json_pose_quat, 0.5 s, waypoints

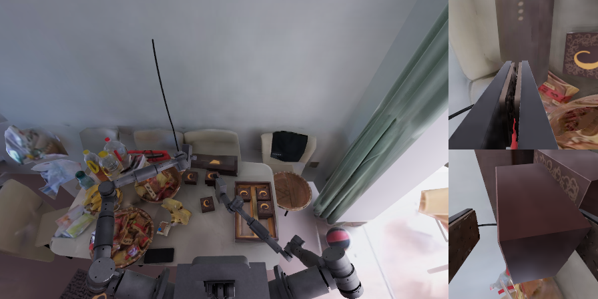R 659 51 91, 89 35 -30, -33 4 -94, 70. L 746 207 228, 57 -7 -82, -81 10 -57, 1. Camera -129 -16 1303, 66 0 -75, -2 -100 -1
{"right": {"position": [0.659, 0.051, 0.091], "rotation": [0.516, -0.627, 0.505, -0.293], "gripper": 0.070}, "left": {"position": [0.746, 0.207, 0.228], "rotation": [0.201, -0.633, 0.713, -0.224], "gripper": 0.001}}

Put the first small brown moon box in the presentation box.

{"right": {"position": [0.655, 0.054, 0.099], "rotation": [0.510, -0.627, 0.512, -0.290], "gripper": 0.039}, "left": {"position": [0.746, 0.204, 0.226], "rotation": [0.200, -0.632, 0.715, -0.224], "gripper": 0.002}}
